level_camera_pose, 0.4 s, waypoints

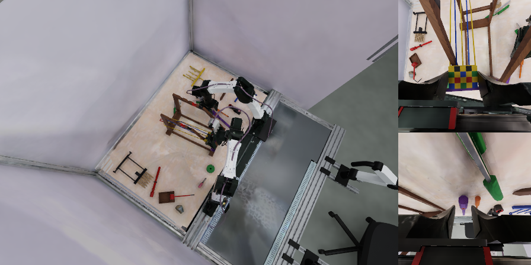R 108 1263 530, 16 97 -16, 69 1 73, 42. L 67 1080 285, -77 58 28, 47 21 86, 72. Camera 1298, 1 96 28, 100 -1 0
R527816383516597484569501573042 L517770321423558528547521586072

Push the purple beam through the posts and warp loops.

R528821382515597484569501573042 L519774320426562525549524584031
